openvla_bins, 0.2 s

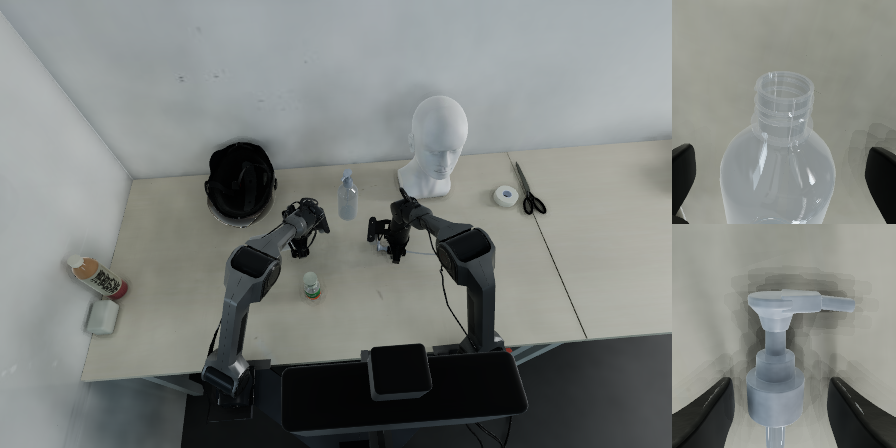R 186 77 1155, 2 52 85, 17 -84 51, 53. L -139 45 1157, -33 33 88, 25 93 -25, 98. Camera 1050, -2 -52 -85

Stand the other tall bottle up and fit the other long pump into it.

128 128 128 128 128 128 134 128 128 128 128 128 128 255
